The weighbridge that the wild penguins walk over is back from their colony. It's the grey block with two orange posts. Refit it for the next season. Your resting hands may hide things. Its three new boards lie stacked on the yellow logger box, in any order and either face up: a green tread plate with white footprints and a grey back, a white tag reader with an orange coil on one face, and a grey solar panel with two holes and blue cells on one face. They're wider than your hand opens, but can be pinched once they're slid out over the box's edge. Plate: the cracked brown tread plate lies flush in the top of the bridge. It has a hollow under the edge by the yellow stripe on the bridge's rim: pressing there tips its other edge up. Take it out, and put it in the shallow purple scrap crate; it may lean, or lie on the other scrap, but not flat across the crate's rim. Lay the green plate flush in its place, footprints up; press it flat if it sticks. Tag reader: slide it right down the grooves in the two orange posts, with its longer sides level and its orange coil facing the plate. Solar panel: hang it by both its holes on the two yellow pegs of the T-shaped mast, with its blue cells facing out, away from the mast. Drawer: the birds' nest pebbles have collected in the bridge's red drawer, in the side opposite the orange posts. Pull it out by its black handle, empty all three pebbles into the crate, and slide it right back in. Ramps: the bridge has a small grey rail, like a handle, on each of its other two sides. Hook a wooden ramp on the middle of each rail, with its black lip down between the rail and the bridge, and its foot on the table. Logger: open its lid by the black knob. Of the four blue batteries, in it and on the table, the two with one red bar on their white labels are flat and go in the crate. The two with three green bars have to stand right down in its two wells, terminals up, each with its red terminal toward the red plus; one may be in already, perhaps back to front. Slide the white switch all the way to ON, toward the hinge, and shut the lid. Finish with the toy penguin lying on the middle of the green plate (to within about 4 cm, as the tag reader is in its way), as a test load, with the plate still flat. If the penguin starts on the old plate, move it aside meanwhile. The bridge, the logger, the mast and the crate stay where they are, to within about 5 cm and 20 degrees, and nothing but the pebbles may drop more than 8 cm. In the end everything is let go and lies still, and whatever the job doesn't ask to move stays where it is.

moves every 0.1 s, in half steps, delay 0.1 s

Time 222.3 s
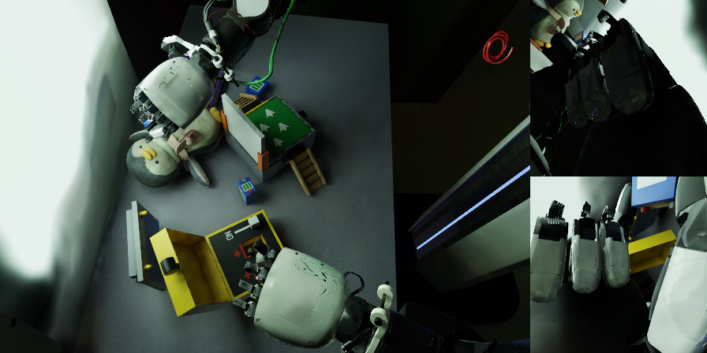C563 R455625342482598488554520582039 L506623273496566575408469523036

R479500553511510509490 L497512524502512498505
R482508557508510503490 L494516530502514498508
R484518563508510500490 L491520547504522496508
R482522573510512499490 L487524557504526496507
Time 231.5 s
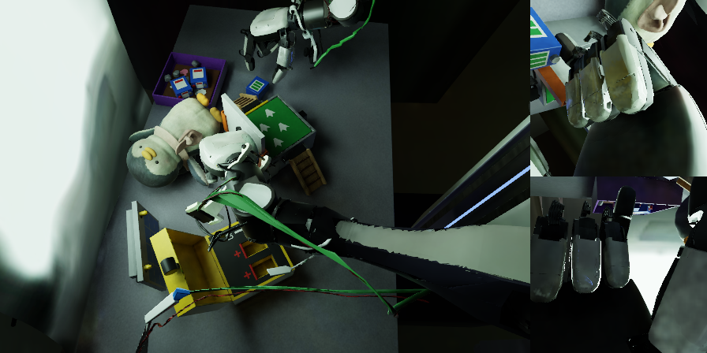C563 R500657402456562435583500444055 L489651322544587523454500589039

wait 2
L513492487508498498490
L525482476518496493490
L544480465523498481490
L554482463524500474490
L564488464519512479490
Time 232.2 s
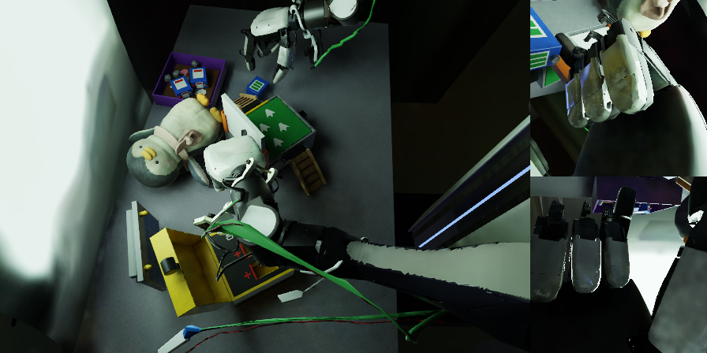C563 R501657402456562434583500444055 L495648318551579534453493588039

L566492464513522485490
L546496473507518492490
L540504471502522500490
L544510465496530506490
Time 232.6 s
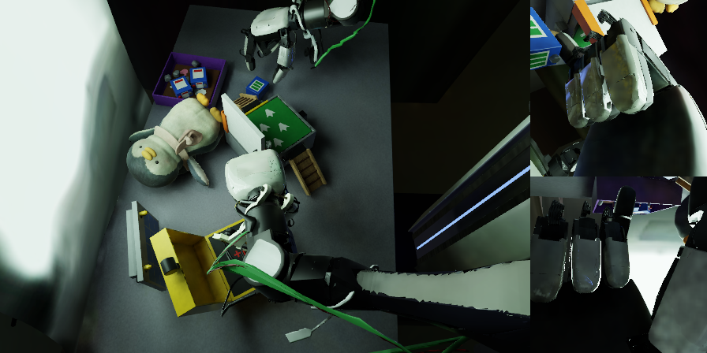C563 R501657402456561434583500444055 L506646313562572533463489592039

L550512461495534508490
L546514459493536510490
L542514463493536510490
L540514465493536510490
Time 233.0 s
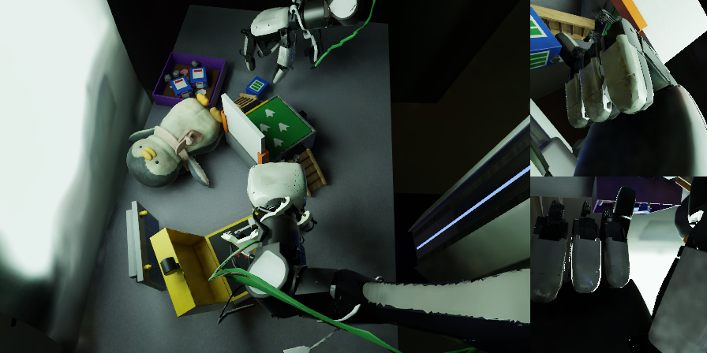C563 R501657402456561434583500444055 L514649306561577516486491599039

L538514468493536510490
L538514468495536510490
L536514470495534510490
L534514470495534510490
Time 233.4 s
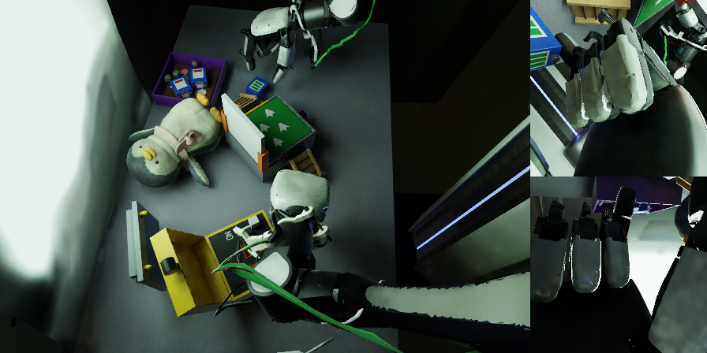C563 R501657402456561434583500444055 L520651300555583498511495599039

L530514470495534510490
L530512472495534508490
L523522479496524506490
L517530487498514502490
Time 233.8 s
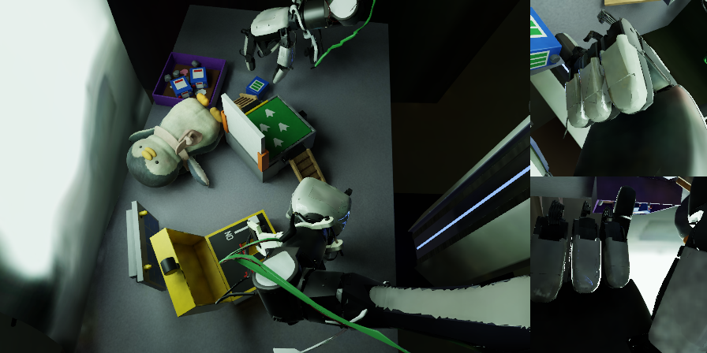C563 R501657402456561434583500444055 L525654295547587484533499594039

L510534493498506500490
L506532500
L504522502
L502514502
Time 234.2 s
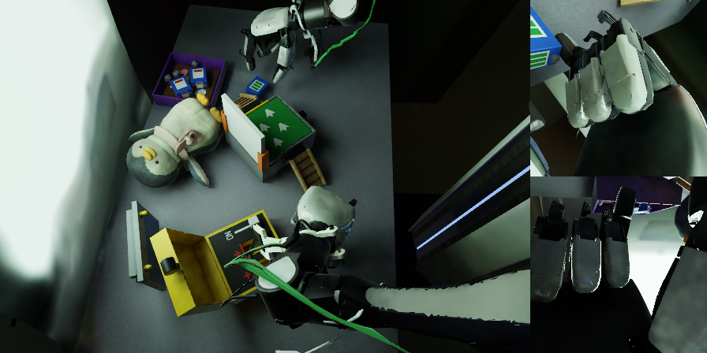C563 R501657402456561434583500444055 L527659293545588481537501593039

L502506502500502498519
L502504502500502498519
L504504502500502498516
L504504500500500500510
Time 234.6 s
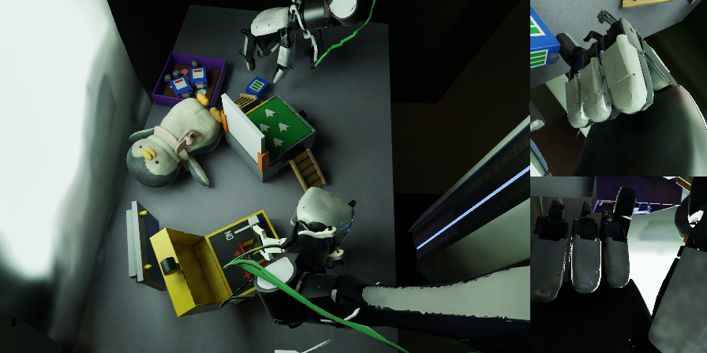C563 R501657402456561434583500444055 L527660293545587481538500593044

L502504502500500500507
L502502500498500498506
L502502500498500500505
L500502500500500500505
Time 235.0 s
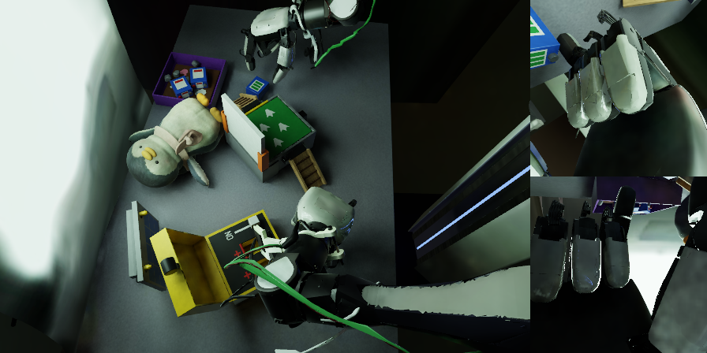C563 R501657402456561434583500444055 L527660294546587481538500593048

L494470502
L490442505
L488440505506486508500
L492456497509472513500
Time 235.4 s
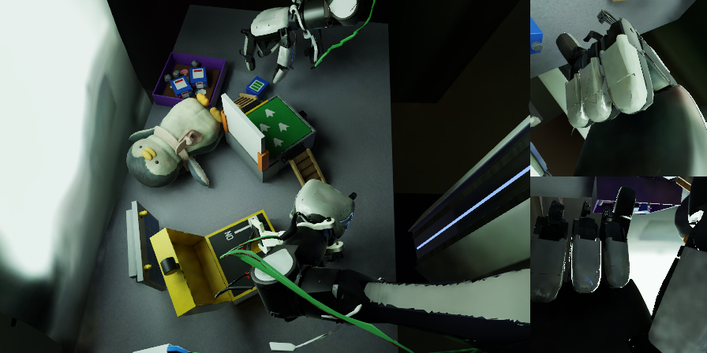C563 R501657402456561434583500444055 L526654296546587483536499593049

L497472488507464514500
L499478486507462512500
L501484490507460510500
L502486492507458510500
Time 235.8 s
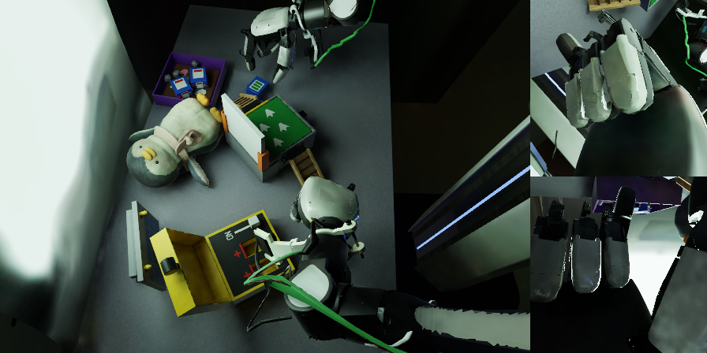C563 R501657402456561434583500444055 L525649295540592498515495599049

L502488494504458508500
L504490494504458506500
L504492494504458506500
L506494494502458504500
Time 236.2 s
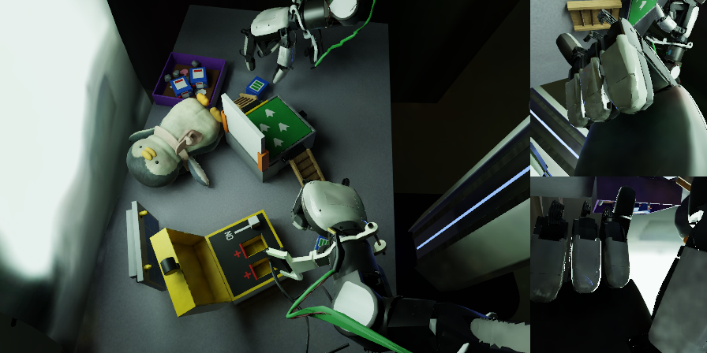C563 R501657402456561434583500444055 L525647295531594513488491599049

L506496496500458502496
L506498496500458500500
L508500496500458500500
L508500496500456498500
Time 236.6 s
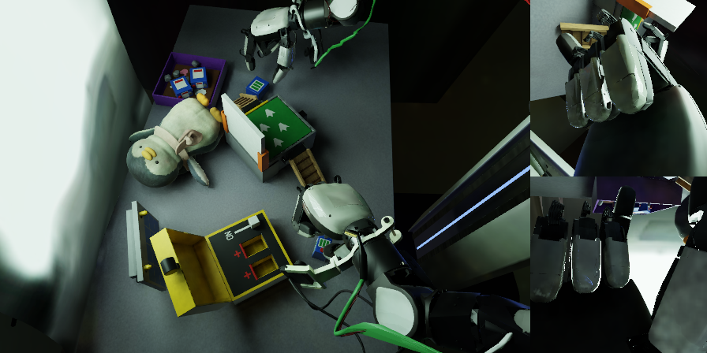C563 R501657402456561434583500444055 L524647295522595521462489592049

L510502497500456496500
L512502497500458496500
L514504497500458494500
L514506497500458492500
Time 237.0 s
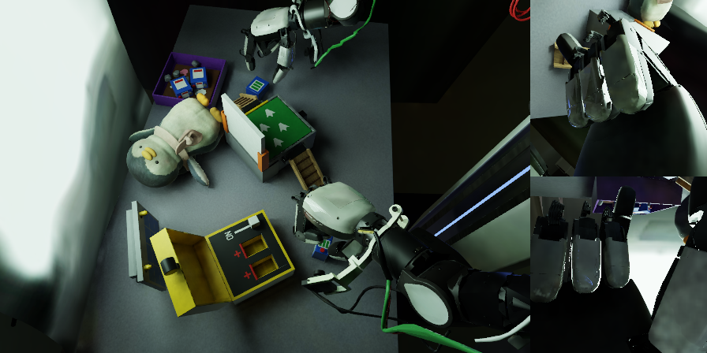C563 R501657402456561434583500444055 L524647293514596524438489578049

L514508497499456490500
L514508499499456490500
L514510503501458490500
L516514507501460488500
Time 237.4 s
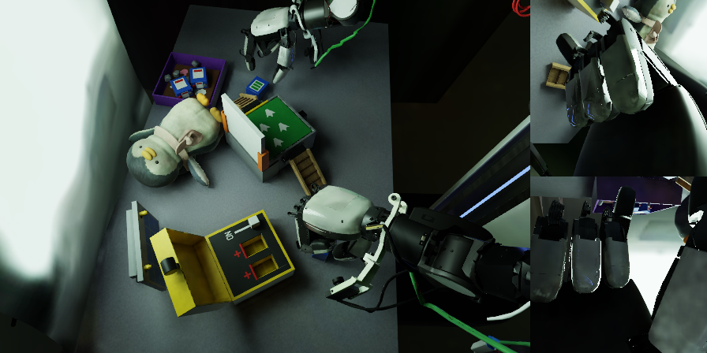C563 R501657402456561434583500444055 L525648290509597523418494557049

L517514509499466488500
L515512509501470490500
L511508509504482494500
L507504510504494498500
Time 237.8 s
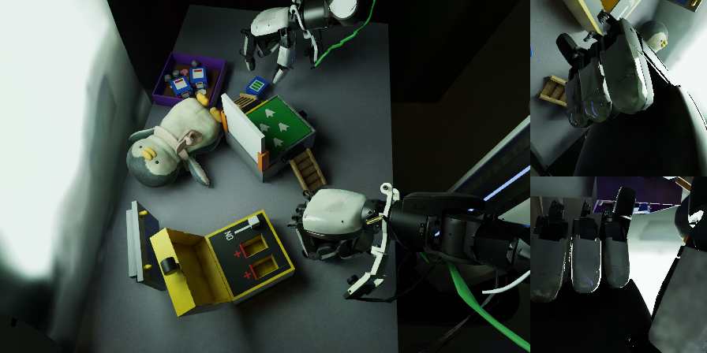C563 R501657402456561434583500444055 L527651290509597522408500538049

L502500506
L500500504
L500500504
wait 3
L500516502500502500500
L500532502500504500500
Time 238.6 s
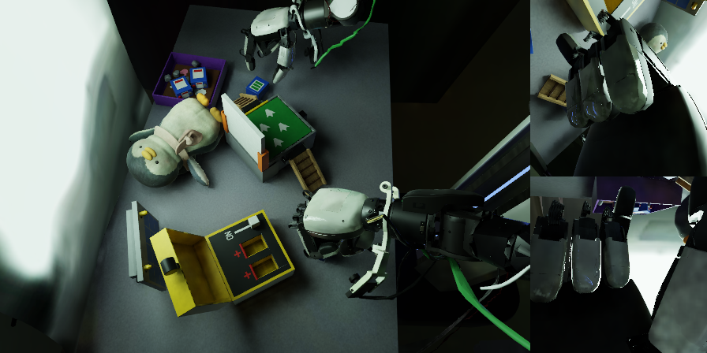C563 R501657402456561434583500444055 L527651291509597524407499537049

L502538500500504498495
L500536500498502498495
L498530500498502500495
L500530502
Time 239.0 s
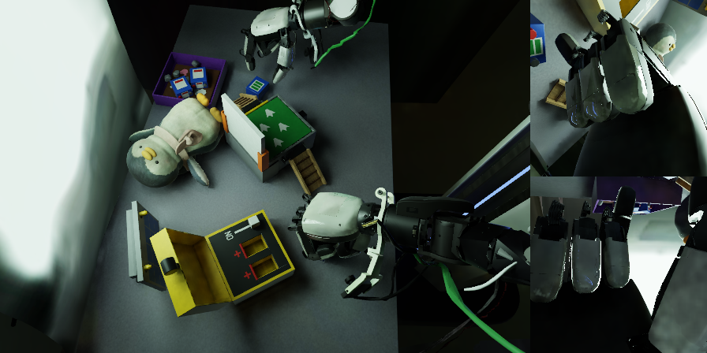C563 R501657402456561434583500444055 L528657292510597524408500539046

L500520502
L500512500
L498504498500500502460
L498502496498500502460
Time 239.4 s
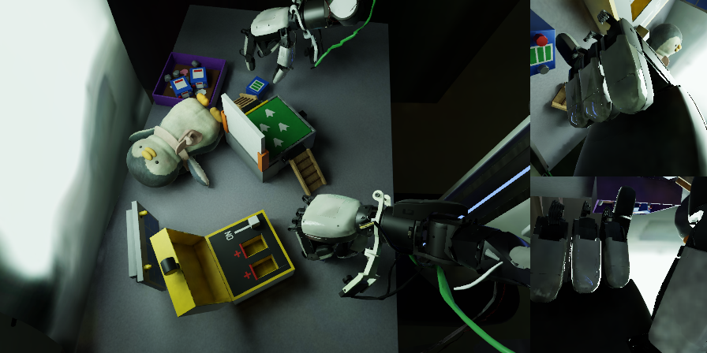C563 R501657402456561434583500444055 L528661293510597524408500539036

L498502496498500500474
L498502496500498500479
L498500496500498500479
L498500498500500500479
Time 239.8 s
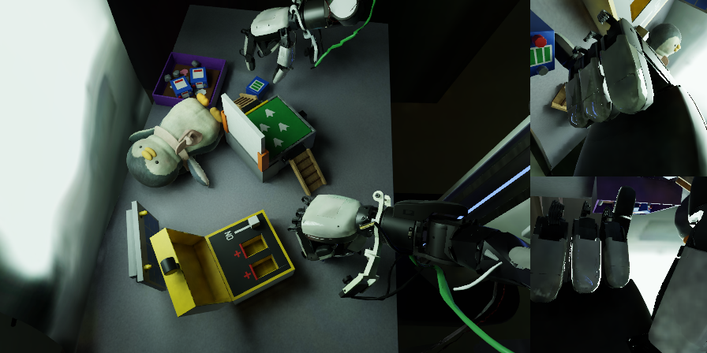C563 R501657402456561434583500444055 L528661292510597524408500539025

L500480498
L498460498
L498446498
L498442496
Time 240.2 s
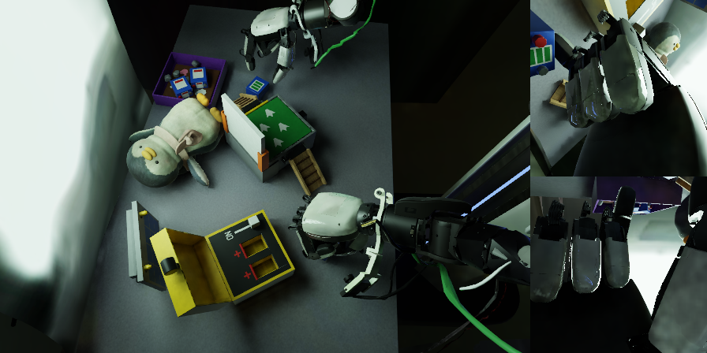C563 R501657402456561434583500444055 L528657292511597523408501540025

L500462496
L500484498
L502496500
hold
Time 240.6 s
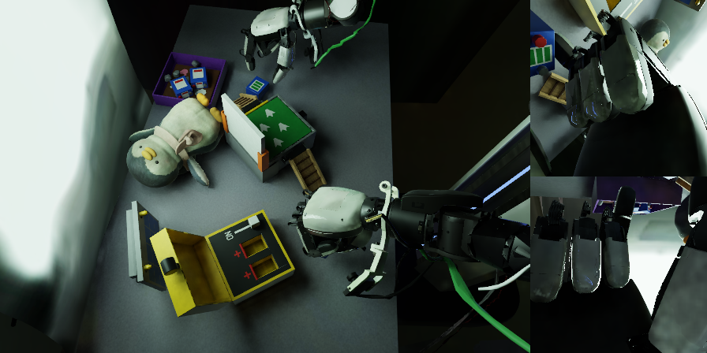C563 R501657402456561434583500444055 L527651292510597523408500539025

hold
hold
hold
hold
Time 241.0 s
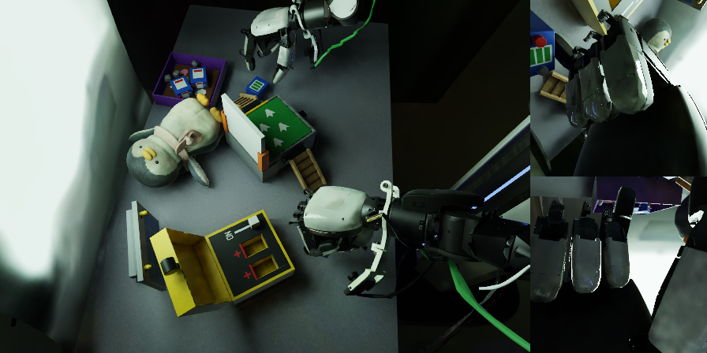C563 R501657402456561434583500444055 L528651292510597524408500539025

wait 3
L488486497502506508490
L476474495505512518490
L463462484504522526490
L457458479502526528490
L450462471496532530490
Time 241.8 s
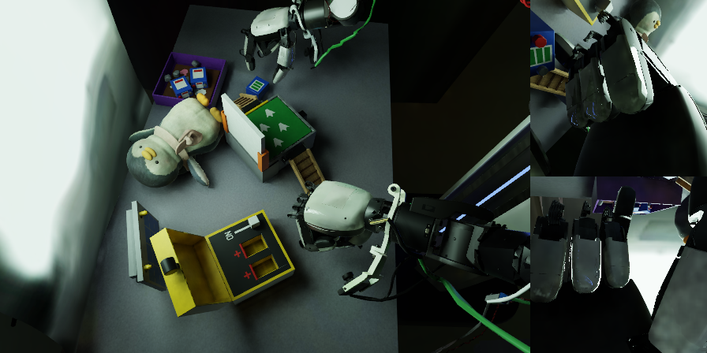C563 R501657402456561434583500444055 L524646293503595530413488548025

L448468471496532528490
L450482469493536524490
L450488469493536520490
L452498469491538519490
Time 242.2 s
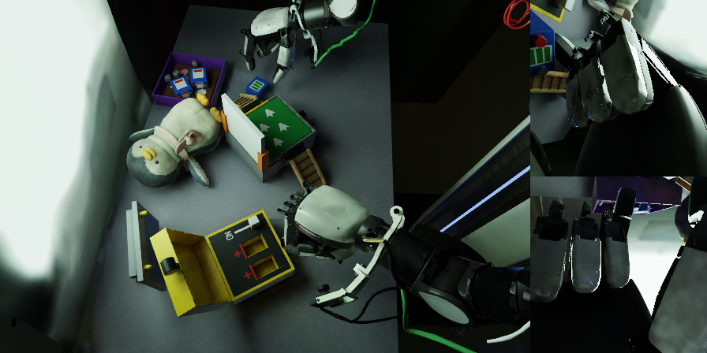C563 R501657402456561434583500444055 L515640289494595531429475566025

L456506475493536514490
L473508484495524508490
L477508487495520508490
L479510489498522506490
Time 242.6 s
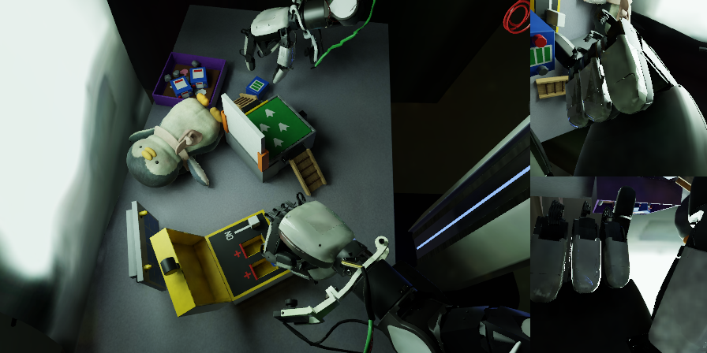C563 R501657402456561434583500444055 L508640284492596528446472579025

L479512487496520504490
L481510489496516504490
L488506495498510502490
L490504497498510502490
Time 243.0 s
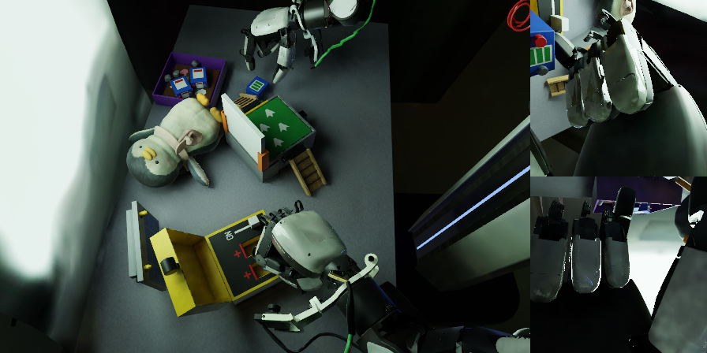C563 R501657402456561434583500444055 L505642282493596527456473586025

L490506495498512502490
L488506493498512502490
L486508493498512502490
L490506497498508502490
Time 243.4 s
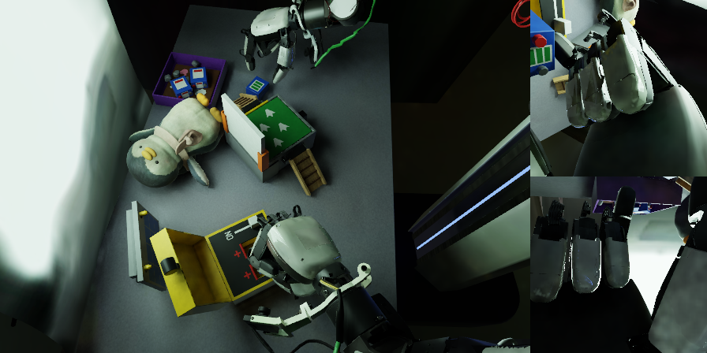C563 R501657402456561434583500444055 L503642280495596526463474589025

L496504500
L500502504
hold
hold
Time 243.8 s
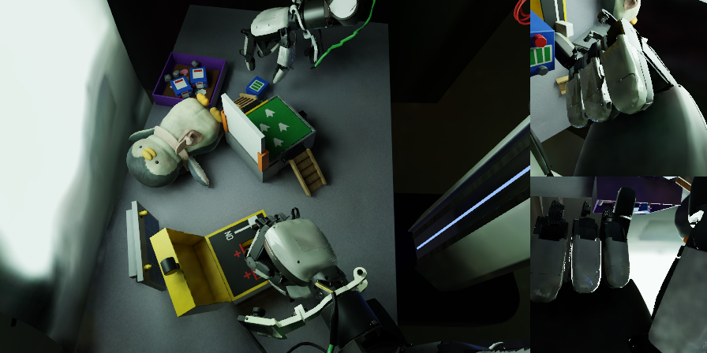C563 R501657402456561434583500444055 L502643280494597526465474590025

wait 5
L498506498506500502490
L498512496510502503490
L500522496506500502490
L502526500
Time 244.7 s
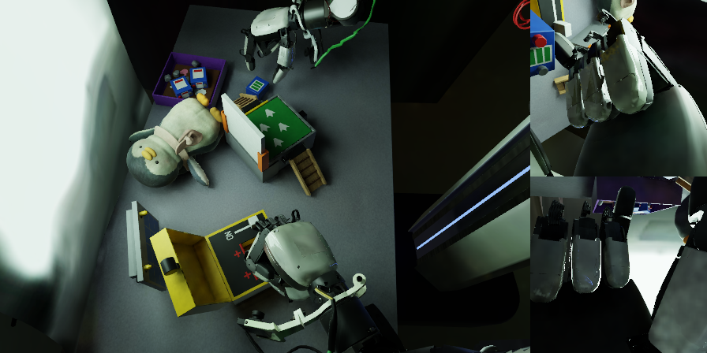C563 R501657402456561434583500444055 L501644280493595530466470589025

L504522502
L504516502
L504510500498500496490
L504506498496498492490
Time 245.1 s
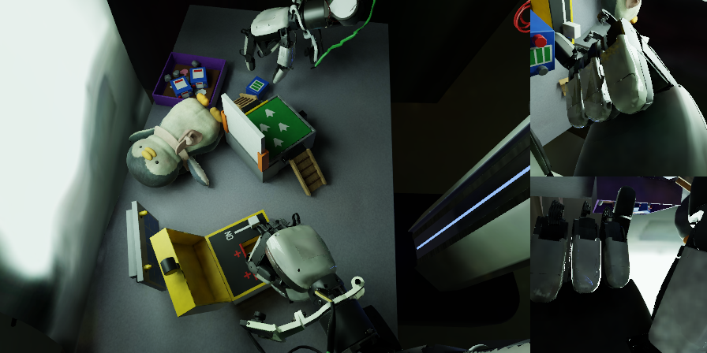C563 R501657402456561434583500444055 L502648280494595530466470589025

L500504498491496485490
L496502500487496477490
L494504502482498473490
L494504502480500475490
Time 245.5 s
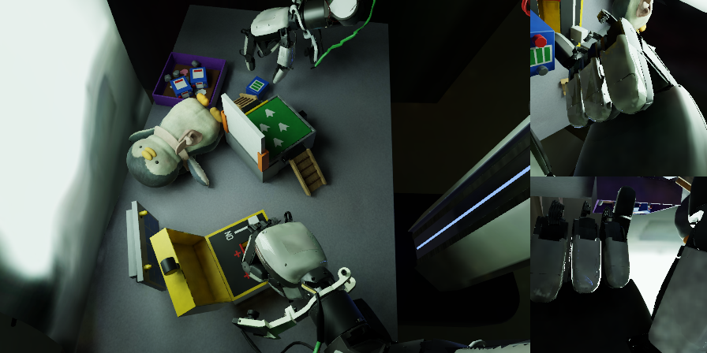C563 R501657402456561434583500444055 L501648280506597525460480589025

L492508502480500475490
L490512503482500475490
L494512502487502487490
L496518502492502497490
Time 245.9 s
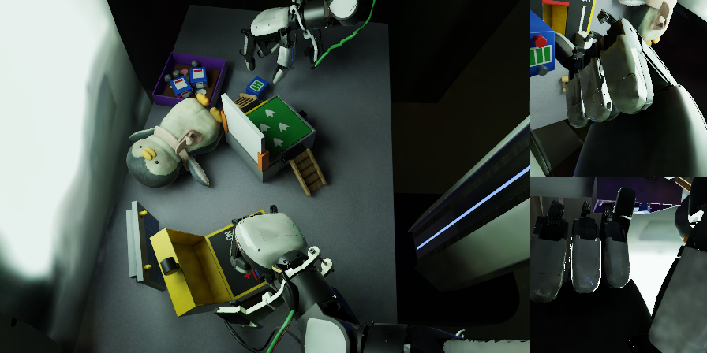C563 R501657402456561434583500444055 L500648281523596516457495590025

L498524502
L500524504
L500522504
L500522504
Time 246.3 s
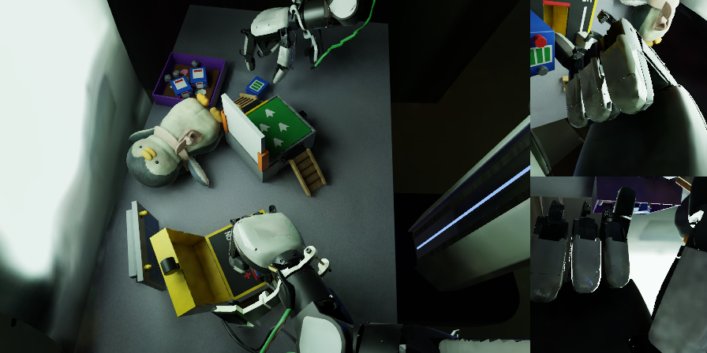C563 R501657402456561434583500444055 L500648281524596516457496590025

L500522504
L500522504
L500522504
L500522504
L500522504
L500522504
L500522506
L500522506
L500520504
L500520504
L500522504
L500518502
L502514502
L502518502
L500522500
L500522500
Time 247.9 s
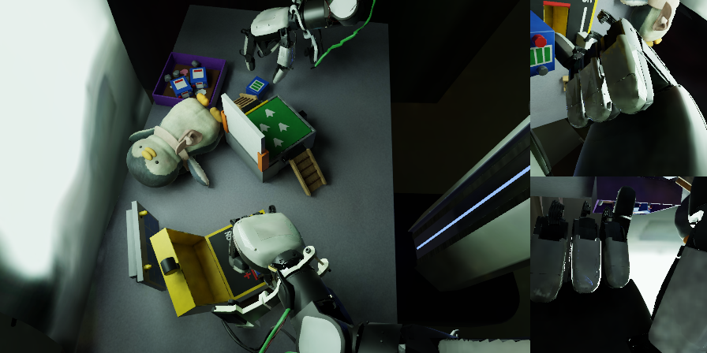C563 R501657402456561434583500444055 L500648281524596516457496590025

L502520502
L502520502
L500520502
L500520500
L500520502
L500520502
L502520502
L502520502
L500520502
L500520500
L500520500
L502520502
L504510504
L506498506
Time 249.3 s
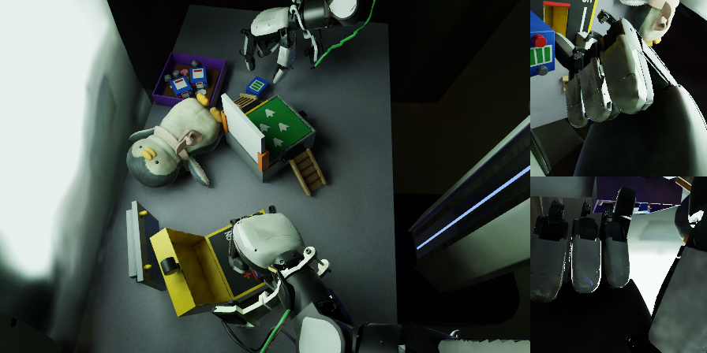C563 R501657402456561434583500444055 L500649281524596515457496590025

L504500504
L504500502
L504508500
L504514500
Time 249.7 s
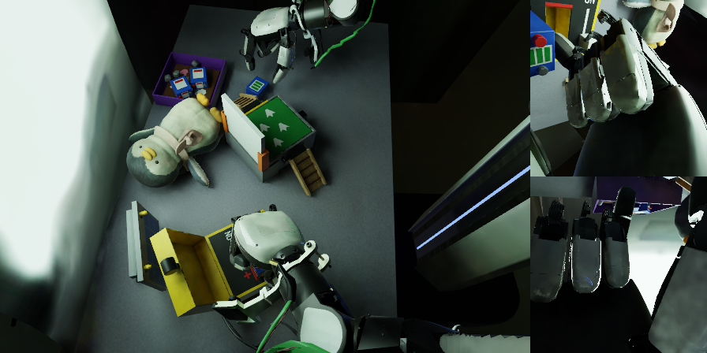C563 R501657402456561434583500444055 L500649281523596512457499590025

L504516500
L504520502
L504520502
L504518502
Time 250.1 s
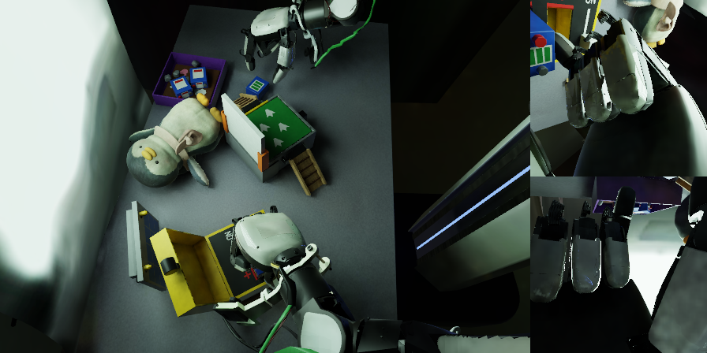C563 R501657402456561434583500444055 L500650281523596514458497591025

L504516504
L504514504
L504514502
L502512502
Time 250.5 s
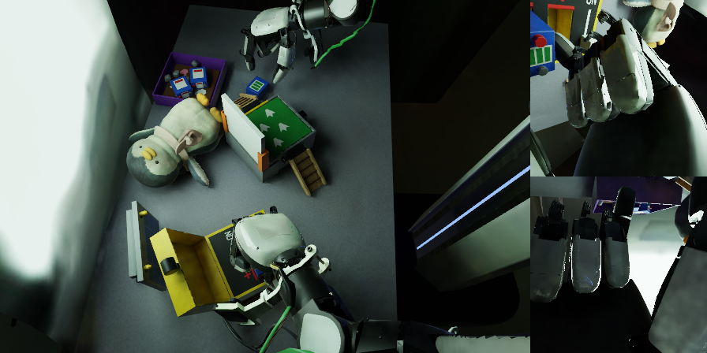C563 R501657402456561434583500444055 L500650281523596514458497591025

L504510502
L504506502
hold
hold
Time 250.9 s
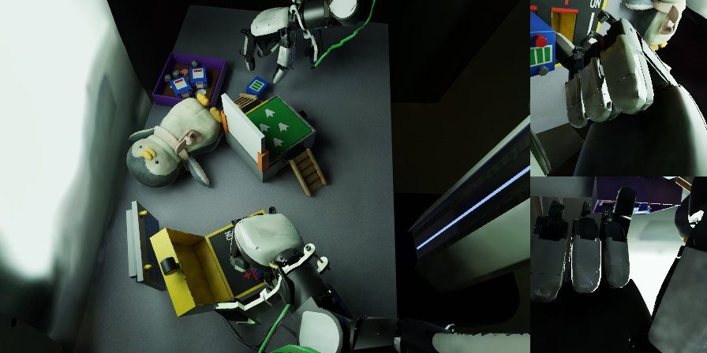C563 R501657402456561434583500444055 L500652281523596513457498590025

hold
L502506500
L502512500
L500510500
L500504500
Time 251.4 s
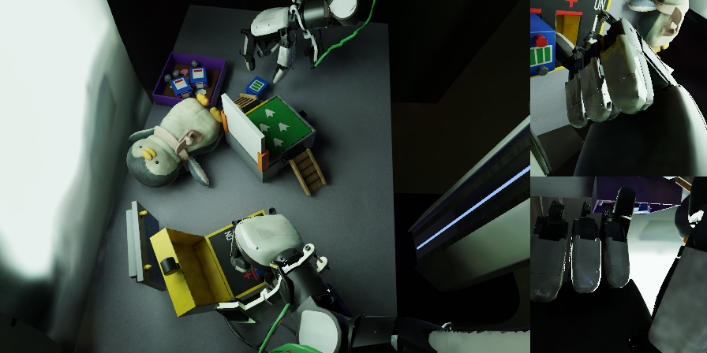C563 R501657402456561434583500444055 L500653281523596513457499590025

L500500498502502500519
L500498500502502500519
L500498498500502500516
L498498500500502502510
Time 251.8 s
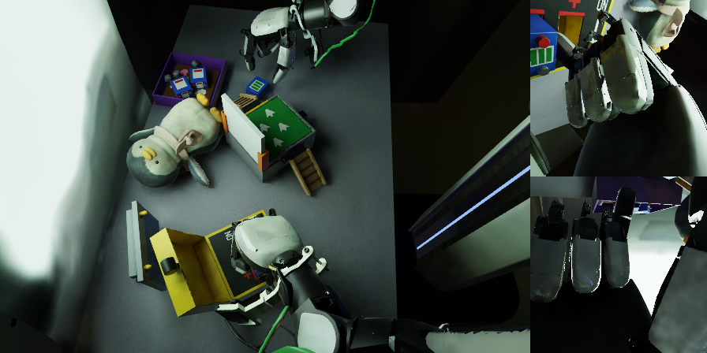C563 R501657402456561434583500444055 L500654281525596514456498590030

L498498500500502504508
L500498502500502502506
L500498502500502500506
L498498502500502502505
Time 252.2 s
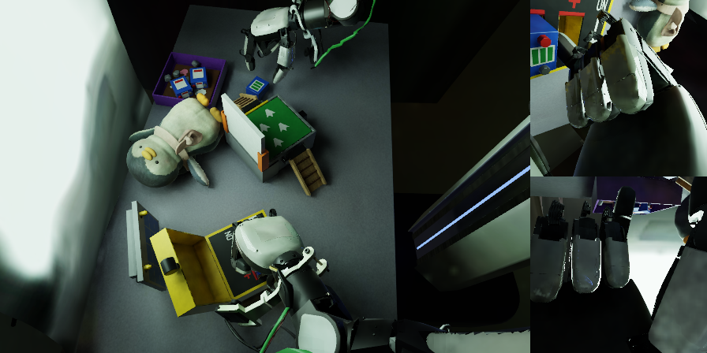C563 R501657402456561434583500444055 L500654281524596514457498590034

L498498500500502502505
L500498500500500500505
L498472500500500500505
L494444498500500500505
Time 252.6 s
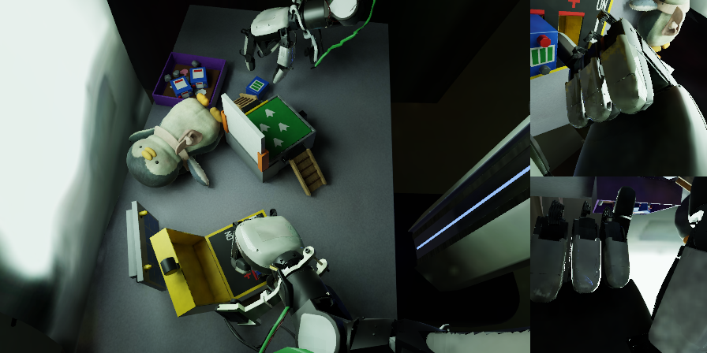C563 R501657402456561434583500444055 L500654281524596513457499590034

L498432492510490501500
L495432478518478503500
L502444470522470497500
L504452474524468497500
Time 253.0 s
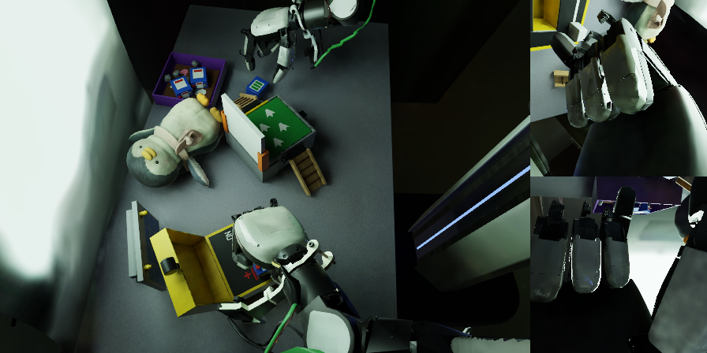C563 R501657402456561434583500444055 L501645282526594522451493587035

L505454476524468497500
L507454478526466494500
L505452478526466496500
L503450478524466499500
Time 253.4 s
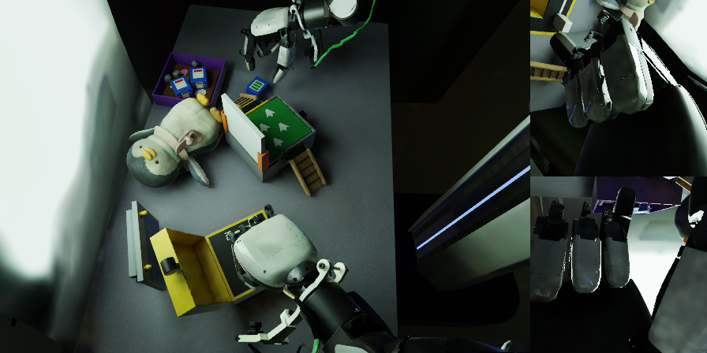C563 R501657402456561434583500444055 L504640280524588542433483573035

L501450478522466499500
L501448476524466499500
L498448474522464501500
L496448474520464503500
